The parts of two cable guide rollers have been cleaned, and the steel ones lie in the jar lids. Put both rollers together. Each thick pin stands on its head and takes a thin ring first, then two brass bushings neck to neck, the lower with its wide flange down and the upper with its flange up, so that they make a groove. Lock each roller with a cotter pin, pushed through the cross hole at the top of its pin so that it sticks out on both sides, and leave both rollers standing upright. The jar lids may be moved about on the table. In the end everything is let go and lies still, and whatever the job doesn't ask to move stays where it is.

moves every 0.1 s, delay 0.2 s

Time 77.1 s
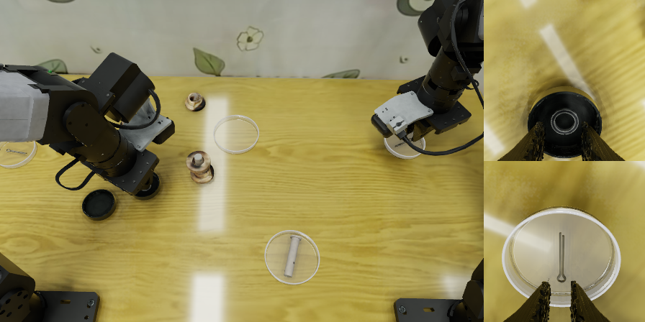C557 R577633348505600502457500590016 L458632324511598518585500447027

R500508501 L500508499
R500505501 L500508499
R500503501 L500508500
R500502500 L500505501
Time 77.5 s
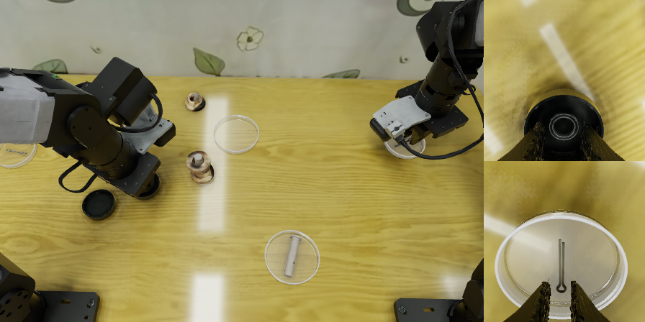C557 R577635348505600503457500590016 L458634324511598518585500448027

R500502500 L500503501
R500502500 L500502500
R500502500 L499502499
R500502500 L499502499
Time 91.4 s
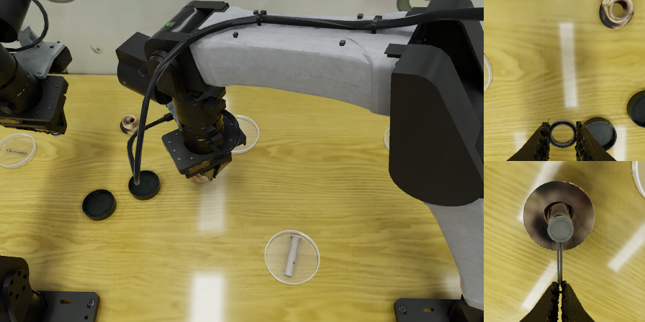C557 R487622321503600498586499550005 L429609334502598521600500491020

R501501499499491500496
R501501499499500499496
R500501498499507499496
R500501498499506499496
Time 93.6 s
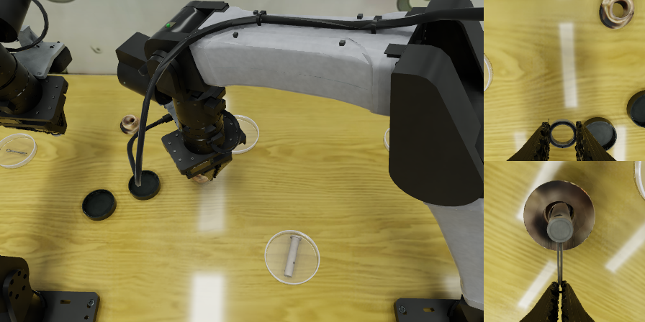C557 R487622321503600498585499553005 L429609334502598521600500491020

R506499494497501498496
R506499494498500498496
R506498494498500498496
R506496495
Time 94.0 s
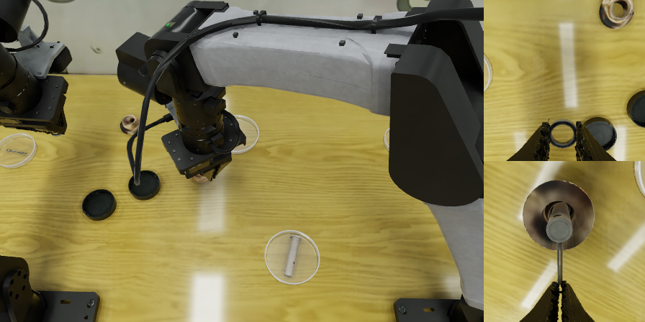C557 R487622321502600498586499552005 L429609334502598521600500491020

R505495497
R503495498
R501496500
R499496501501499501496
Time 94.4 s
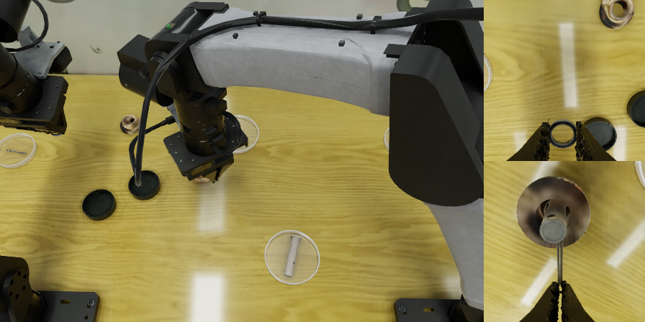C557 R488622320504600496586498551005 L429609334502598521600500491020

R498496502
R497497503
R497497503
R497497503
R497498503
R497499502
R497500502
R497500502501498501496
R498501502
R498502502
R498502502
R498502502
R497501502501502500496
R497499502502506501496
R497499502502506501496
R497499503502505501496
R497499503501496501496
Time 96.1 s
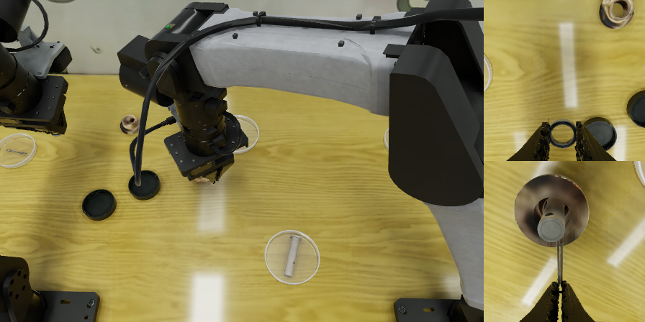C557 R488622320504600496587498549005 L429609334502598521600500491020

R497499503501487502496
R497499503501487502496
R496499503501490502496
R496499503502499501496
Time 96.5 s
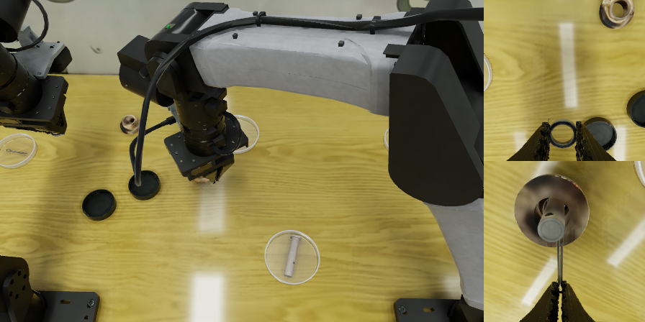C557 R488622320504600496584498554005 L429609334502598521600500491020

R496499503502507501496
R496499503502506501496
R496499504502503501496
R496499503
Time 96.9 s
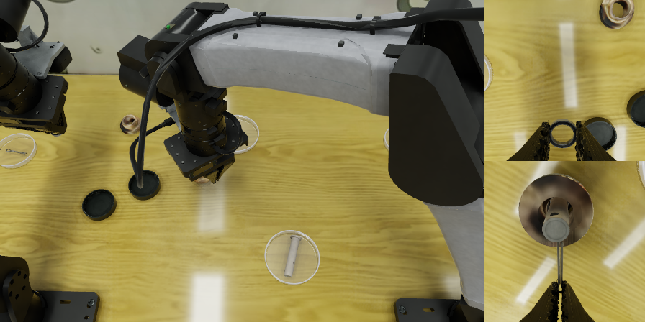C557 R488622320504600496585498553005 L429609334502598521600500491020

R496499503
R496499503
R496499504
R496499504
R496499504
R496499503
R497498503
R497498503
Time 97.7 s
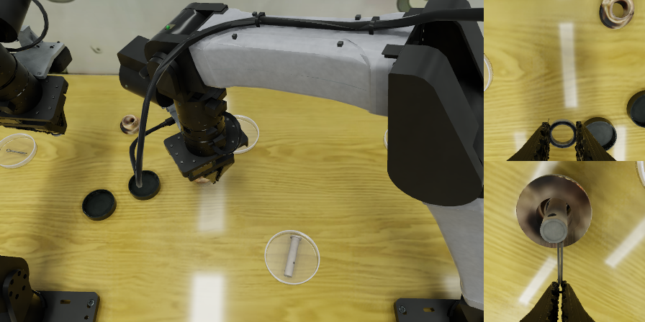C557 R488623320504600496585498553005 L429609334502598521600500491020

R498498503
R498499503
R499500502
R499500502
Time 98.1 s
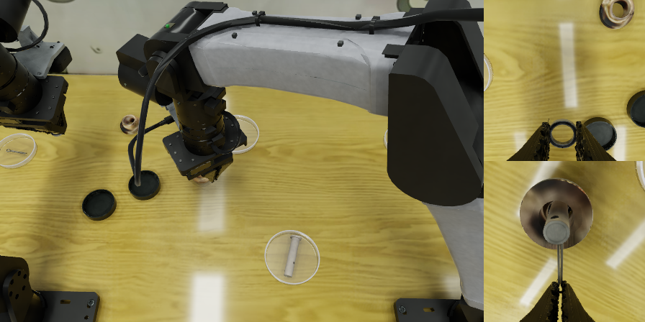C557 R487622320504600497585499552005 L429609334502598521600500491020

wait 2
R501501499
R502501498
R504501496
R505502494
R506502494
R506500493
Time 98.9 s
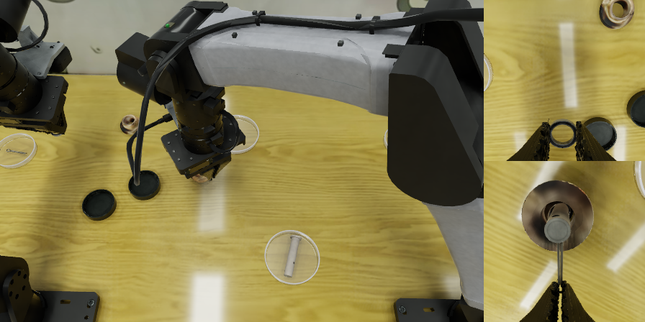C557 R486623321503600498585499552005 L429609334502598521600500491020

R506498494499497500496
R507497494499494499496
R507496494498490499496
R506492496498487499496
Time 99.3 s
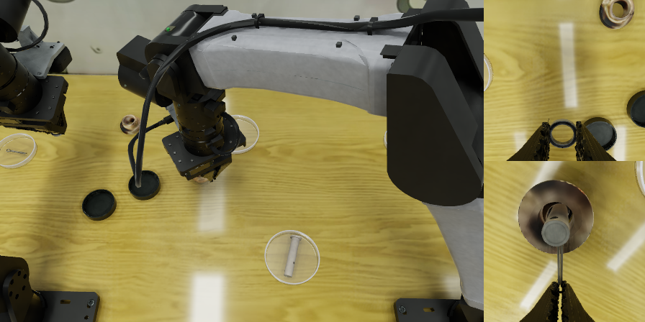C557 R487624321504600498585498552005 L429609334502598521600500491020

R506491496498486499496
R507491496497487499496
R507491496497490499496
R506491496498493499496
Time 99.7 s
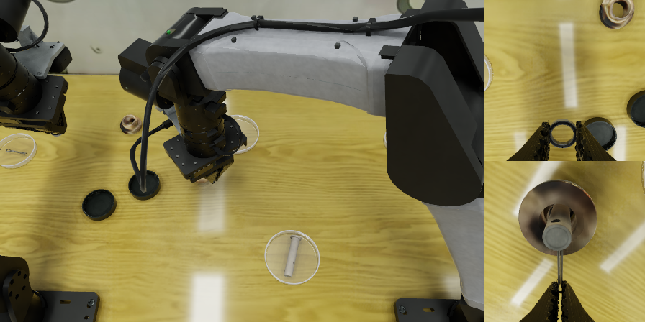C557 R487624321504600498580499560005 L429609334502598521600500491020

R506491495498495499496
R506491495498496499496
R506491496498497499496
R505491495498497499496
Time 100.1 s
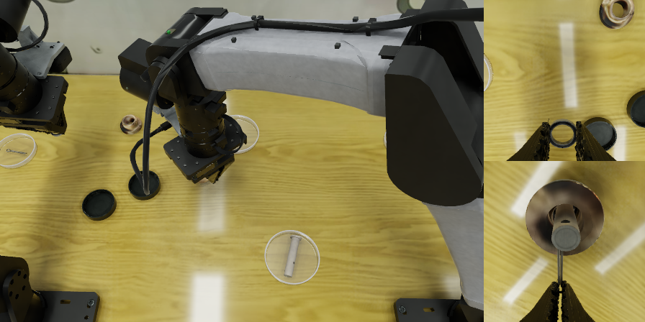C557 R487624321504600497577499563005 L429609334502598521600500491020

R503491496
R502492497
R501493498
R500495498
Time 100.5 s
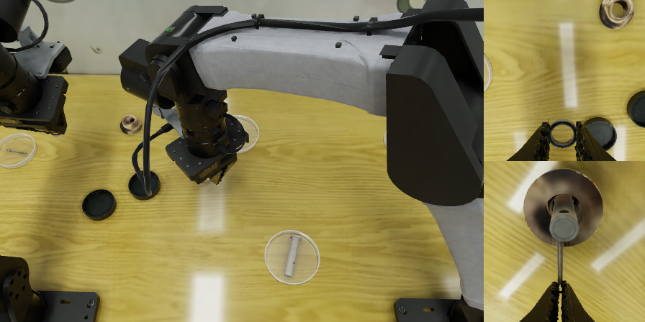C557 R489623320506600496576498566005 L429609334502598521600500491020

R499496499
R499498500
hold
hold
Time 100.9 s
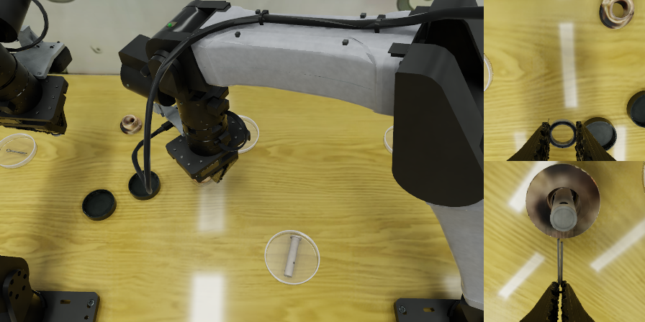C557 R489622320506600496575498566005 L429609334502598521600500491020

hold
R499500500500503500496
R500500500500506500496
R500499500500506500496
R500498500500505500496
R500498500500504500496
R500499500500503500496
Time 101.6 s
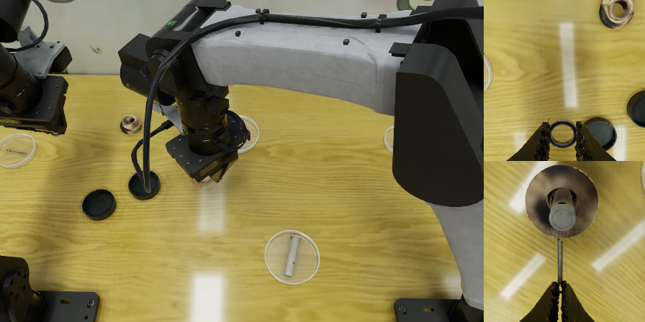C557 R489621320505600496577498564005 L429609334502598521600500491020

R499500502501503501496
R498500503502502501496
R496501505503502502496
R495501507504502502496
R495501506503502503496
R494501506503502503496
R494502506503502503496
R495503505503501502496
R495505505503501502496
R495506505502501502496
R495507505
R495508505
R495508505
R496508505
R496506505502505501496
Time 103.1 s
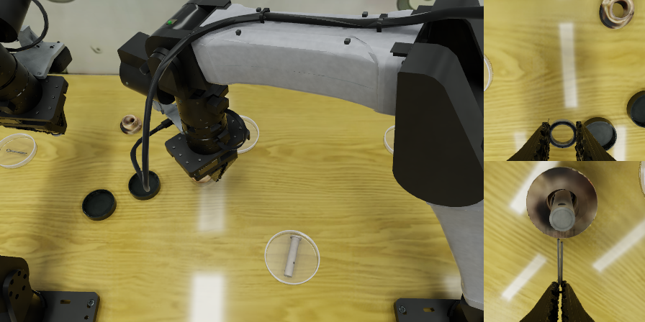C557 R489621320505600497577498564005 L429609334502598521600500491020

R496505505502509501496
R497504504502509501496
R497504504502507501496
R497504504502497501496
